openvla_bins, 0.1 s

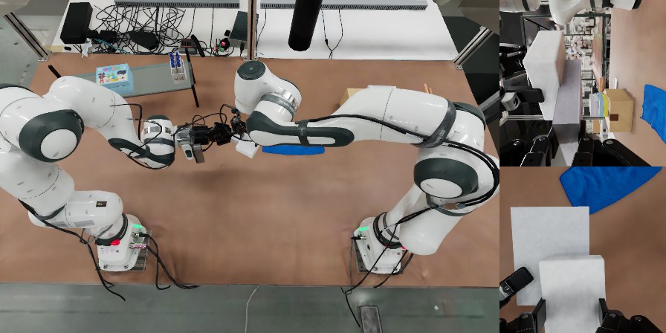R -1 -92 979, -2 41 91, 86 47 -19, 59. L -45 -128 1035, 100 -6 6, -2 41 91, 25. Camera 1159, 2 -40 -91

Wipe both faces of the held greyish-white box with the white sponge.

133 121 131 128 128 128 57 128 128 128 128 128 128 0
